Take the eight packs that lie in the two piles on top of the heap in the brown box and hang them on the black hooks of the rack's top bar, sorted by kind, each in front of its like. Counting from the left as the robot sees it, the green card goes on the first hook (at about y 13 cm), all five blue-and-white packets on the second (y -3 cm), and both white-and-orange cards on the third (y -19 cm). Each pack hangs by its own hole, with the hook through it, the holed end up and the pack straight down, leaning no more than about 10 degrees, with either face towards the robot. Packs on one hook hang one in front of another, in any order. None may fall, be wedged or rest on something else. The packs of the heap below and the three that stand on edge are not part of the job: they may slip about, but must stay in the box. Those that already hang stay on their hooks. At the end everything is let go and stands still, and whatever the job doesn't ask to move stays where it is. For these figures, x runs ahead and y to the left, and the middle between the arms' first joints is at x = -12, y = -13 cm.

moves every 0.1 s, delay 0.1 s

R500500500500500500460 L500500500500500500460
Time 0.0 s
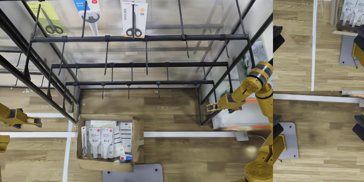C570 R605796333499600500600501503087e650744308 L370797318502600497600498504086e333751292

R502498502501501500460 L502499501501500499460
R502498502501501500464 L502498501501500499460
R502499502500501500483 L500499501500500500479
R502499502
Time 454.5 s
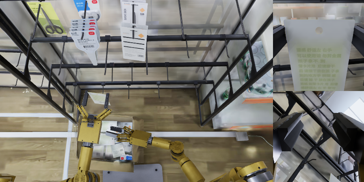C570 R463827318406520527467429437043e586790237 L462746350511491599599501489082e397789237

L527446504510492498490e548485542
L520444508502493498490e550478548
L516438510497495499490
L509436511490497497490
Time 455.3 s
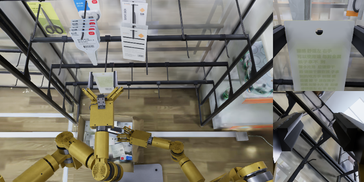C570 R463827318406520527467429437043e586790237 L466705359496512599600500504082e428738298

L458429500499498500490e493430525
L458451500500499499490
L456460499500498498490
L455462499499498499490
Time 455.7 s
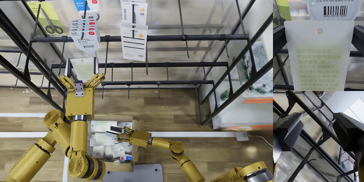C570 R463827318406520527467429437043e586790237 L450687360494514599600500506082e427716307

L455462499
L456464499499499498490
L459467499498499497490
L458465499498499498490
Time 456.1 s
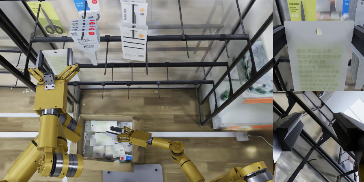C570 R463827318406520527467429437043e586790237 L431672360492516598600501508082e426707309

L456464498
L475478498
L493492498
hold
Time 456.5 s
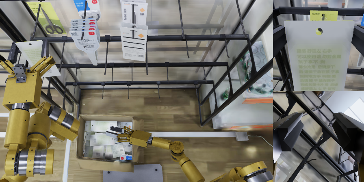C570 R463827318406520527467429437043e586790237 L420663360491517598600500509082e425698309

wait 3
L500500501
L500500502
L500500502
L500500503
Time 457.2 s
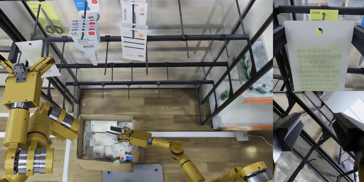C570 R463827318406520527467429437043e586790237 L420663361491517598600500509082e425698309

L500500503
L499500503
L499501502e492499504
L500501502e492499504
